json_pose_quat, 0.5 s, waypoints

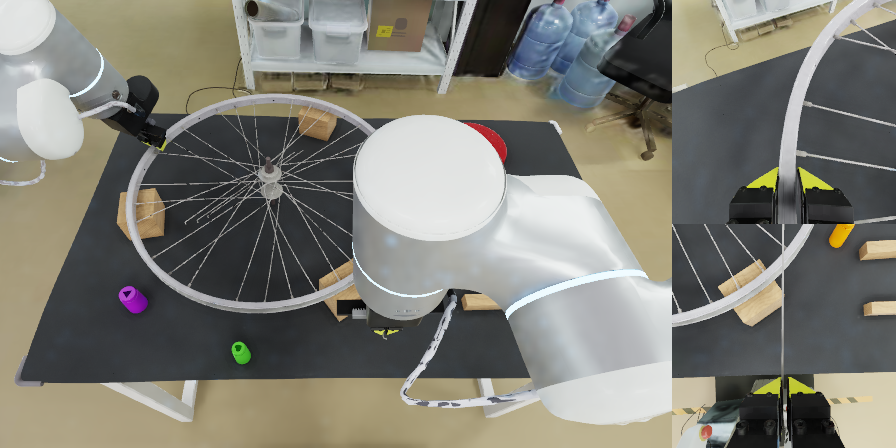R 343 -79 171, 6 -6 -100, 0 -100 6, 4. L 797 388 84, 32 -13 -94, -39 -92 0, 14. Camera 150 15 722, 56 -4 -83, -1 -100 4
{"right": {"position": [0.343, -0.079, 0.171], "rotation": [0.031, 0.999, -0.001, 0.030], "gripper": 0.004}, "left": {"position": [0.797, 0.388, 0.084], "rotation": [0.035, 0.965, -0.194, 0.171], "gripper": 0.014}}

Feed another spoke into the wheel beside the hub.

{"right": {"position": [0.329, 0.000, 0.165], "rotation": [0.039, 0.999, 0.003, 0.020], "gripper": 0.000}, "left": {"rotation": [0.035, 0.965, -0.193, 0.171], "gripper": 0.000}}
